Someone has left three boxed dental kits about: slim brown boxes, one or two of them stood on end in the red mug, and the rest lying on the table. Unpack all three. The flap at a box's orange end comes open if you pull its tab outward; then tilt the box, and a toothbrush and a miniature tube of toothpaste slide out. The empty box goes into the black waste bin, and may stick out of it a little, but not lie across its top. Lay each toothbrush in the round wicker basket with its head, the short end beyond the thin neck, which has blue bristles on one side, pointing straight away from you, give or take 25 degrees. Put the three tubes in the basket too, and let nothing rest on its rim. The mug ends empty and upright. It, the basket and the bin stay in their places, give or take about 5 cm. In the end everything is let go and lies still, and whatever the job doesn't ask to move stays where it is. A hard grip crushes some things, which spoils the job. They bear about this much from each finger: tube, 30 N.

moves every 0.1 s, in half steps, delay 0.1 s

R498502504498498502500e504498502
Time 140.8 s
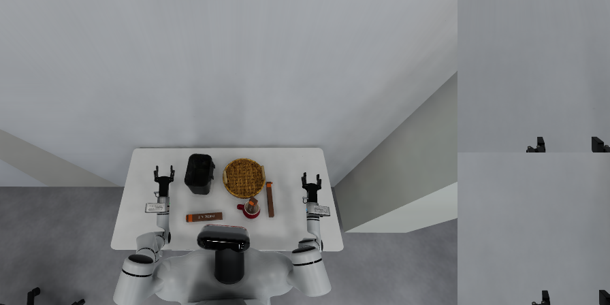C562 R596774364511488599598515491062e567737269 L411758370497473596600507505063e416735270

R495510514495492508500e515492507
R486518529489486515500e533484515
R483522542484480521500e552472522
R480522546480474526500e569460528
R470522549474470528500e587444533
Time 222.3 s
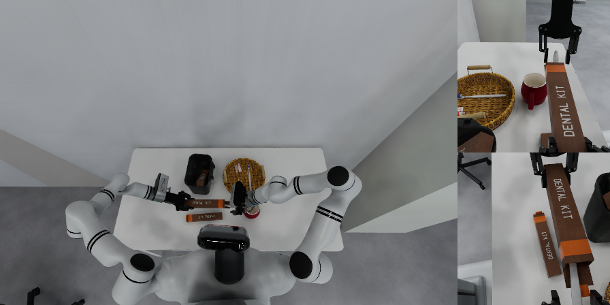C562 R495764319454589507513499599039e573655307 L449764324575566497496500400035e377681285

R500500502500500500484
R500498502500500500484
R498498502500500500485
R500498502500500500488
R500500502500500500490
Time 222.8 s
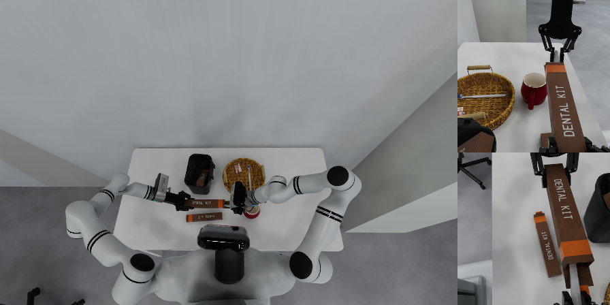C562 R495764319454589506513499599013e573655307 L449764324575566497496500400035e377681285

R500500500500500500492
R500500500500500500495
R500500500500500500495
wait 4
R510500497 L492500503
R522498496 L484500503
R544498494 L468502505
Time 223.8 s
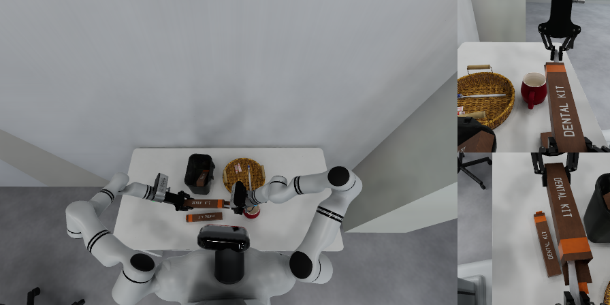C562 R496763319454589506512499599011e575655306 L448765324575566497496500400035e377681285

R560496493 L456502506
R572496492 L448504506
R574496494498508500491 L448502506
R561504505498516500491 L461490513498496502490
R548512516500520500491 L474480520496492504490
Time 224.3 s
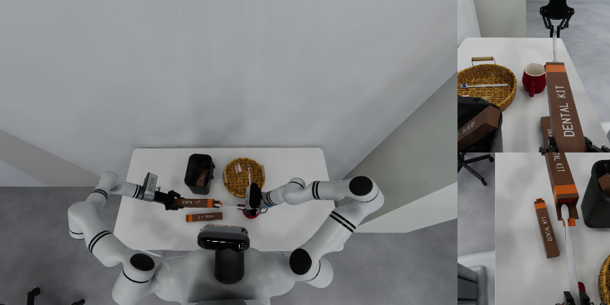C562 R511763318454589507514499599011e586654299 L436765326575567497496499400035e377682285

R519520535502528502491 L492464529493484509490
R502530544500536500491 L505456536489476513490
R482526552504530502491 L513452535491472515490
R474524554508526501491 L509458531492470519490
R488534551506530499491 L506464528490470519490
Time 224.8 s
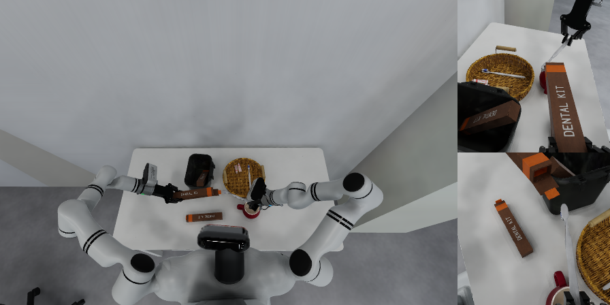C562 R514768328458588521544500590011e584656301 L436757332568574504517489402035e377672284

R504546544502534498491 L504466528489472517490e505446494
R505546540498536500491 L506468526489472517490e510452495
R501542538498536500491 L508470523490472519490
R501540540500538500491 L508472521490474519490
R497540538500536500491 L508470521491474517490
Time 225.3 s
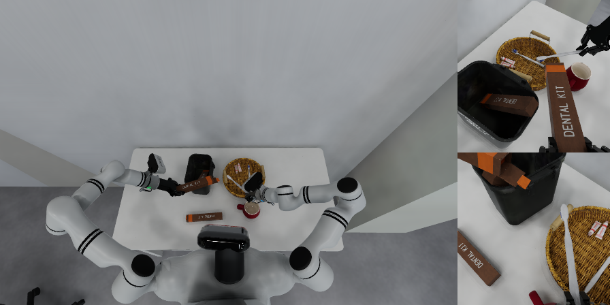C562 R514777341467588535571499570011e585675305 L438751337553584510546481413035e379658283

R501540536500536500491 L508472521491472517490e518468504
R499538536500538502491 L508472519491474517490e521474508
R501538534500538502491 L507476517490476519490
R501538532500536502491 L507478515488474519490
R501538530500536502491 L513474517489474517490e532484523
